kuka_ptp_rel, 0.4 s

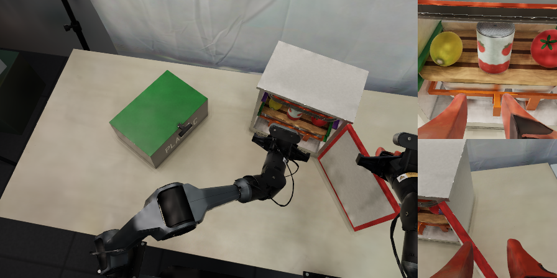R joints 0 62 -64 1 48 -1, 308 -329 333, 76 -10 -64, -13 -99 1, 30. L joints -62 126 -95 81 42 -102, 412 -121 167, 89 -21 -41, -24 -97 -1, 29. Camera -19 33 970, 42 7 -90, 17 -99 0

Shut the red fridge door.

R: PTP_REL {A1 -4.71, A2 11.95, A3 -7.11, A4 1.58, A5 6.26, A6 -2.11}
R: GRIP(29.7)
L: PTP_REL {A1 0.78, A2 -11.24, A3 12.19, A4 0.13, A5 -0.11, A6 -0.18}
L: GRIP(29.7)
